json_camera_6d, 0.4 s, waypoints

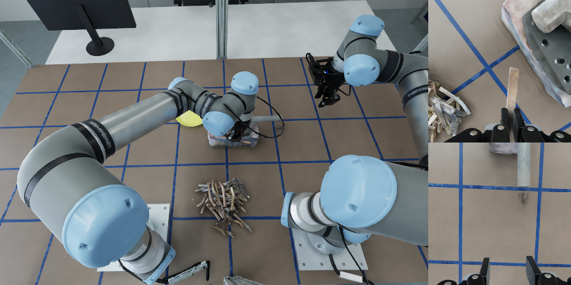R 405 -161 871, 0 49 87, -7 -87 49, 42. L 94 -16 893, 3 49 87, 61 -70 37, 9. Camera 975, -3 -49 -87
{"right": {"position": [0.405, -0.161, 0.871], "rotation": [-0.998, 0.057, -0.032, -0.065, -0.871, 0.487], "gripper": 0.042}, "left": {"position": [0.094, -0.016, 0.893], "rotation": [-0.790, -0.520, 0.324, 0.612, -0.699, 0.371], "gripper": 0.009}}

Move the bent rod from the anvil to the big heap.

{"right": {"position": [0.405, -0.161, 0.871], "rotation": [-0.998, 0.057, -0.032, -0.065, -0.870, 0.488], "gripper": 0.042}, "left": {"position": [0.060, 0.144, 0.881], "rotation": [-0.214, -0.847, 0.487, 0.976, -0.200, 0.080], "gripper": 0.000}}
